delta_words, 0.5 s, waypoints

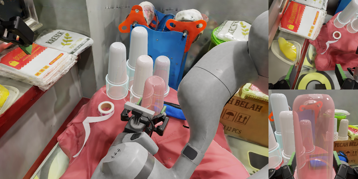R 79 529 503, 42 0 91, 91 0 -42, 78. L -273 276 422, 1 87 49, 100 -1 -2, 87. Camera 668, 2 68 73, 100 -3 0

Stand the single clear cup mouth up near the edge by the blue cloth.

R right 3 up 1 near 1 cw 2 close 1
